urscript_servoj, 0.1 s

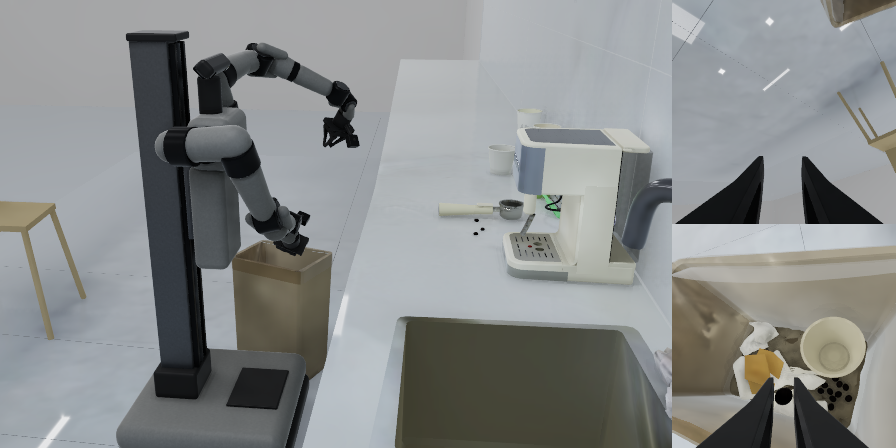R joints -5 -25 -94 -52 34 29 3, 124 376 -287, -11 72 -69, 94 -15 -31, 12. L joints -100 72 -112 -74 1 33 -87, 225 588 33, -48 26 -84, -69 -71 17, 23. Camera 484 -1691 573, -9 93 -34, 99 10 0
servoj([-0.0857, -0.4290, -1.6340, -0.9064, 0.6003, 0.4979, 0.0537]) # right
rq_move(220) # right
servoj([-1.7522, 1.2653, -1.9469, -1.2866, 0.0203, 0.5704, -1.5267]) # left
rq_move(189) # left

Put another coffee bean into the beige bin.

servoj([-0.2182, -0.3568, -1.6086, -1.1629, 0.7160, 0.6154, 0.1319]) # right
rq_move(187) # right
rq_move(185) # left
